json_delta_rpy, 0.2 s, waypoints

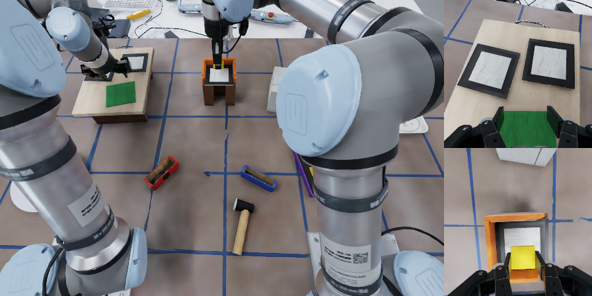R 660 29 170, -1 -1 -100, -100 -1 1, 35. L 609 383 155, 45 12 -88, 25 -97 0, 62. Camera 4 -2 725, 49 2 -87, 2 -100 -1

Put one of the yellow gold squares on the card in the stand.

{"right": {"position": {"x": -1.1, "y": -0.1, "z": -12.0}, "rotation": {"roll": 0.0, "pitch": -0.4, "yaw": 0.4}, "grip": 0.00}, "left": {"position": {"x": -0.1, "y": 0.0, "z": -0.3}, "rotation": {"roll": -0.1, "pitch": 0.0, "yaw": 0.0}}}
